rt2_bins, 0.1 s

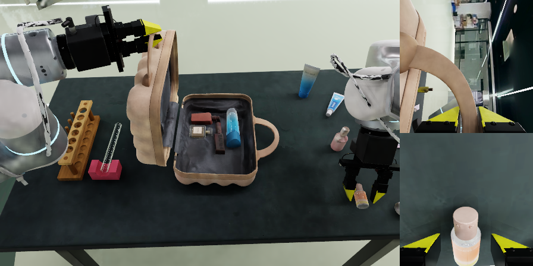R 454 -374 23, -49 7 -87, -13 -99 0, 49. L 649 123 376, 35 -94 -2, -2 -3 100, 14. Camera 99 20 699, 65 2 -76, 0 -100 -3

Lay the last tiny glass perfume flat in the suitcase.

0 128 128 128 128 127 128 238 128 128 128 128 128 128 255
